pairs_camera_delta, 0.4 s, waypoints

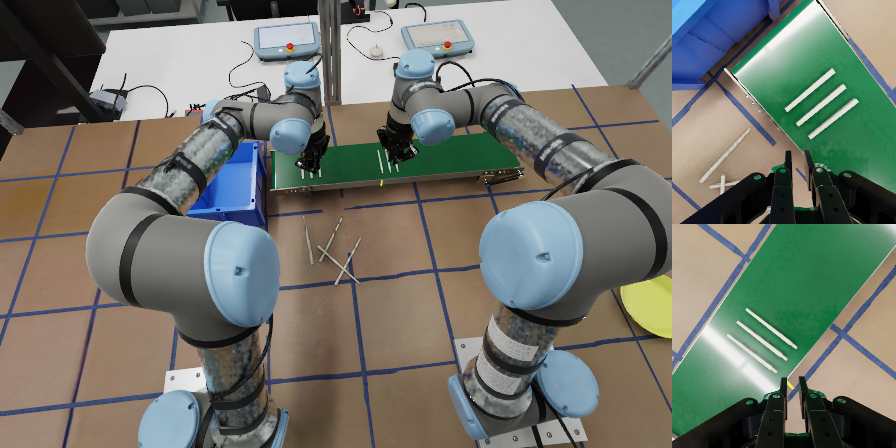R 168 -189 984, 2 46 89, 70 63 -34, 14. L -62 -163 981, 1 46 89, 55 -74 38, 16. Camera 946, -2 -46 -89

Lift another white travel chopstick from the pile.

R: position x=-14 y=+27 z=-51 rotation rx=+0.6 ry=+15.7 rz=+30.0 | L: position x=-4 y=+29 z=-49 rotation rx=-0.7 ry=-15.6 rz=-30.2 grip=+1
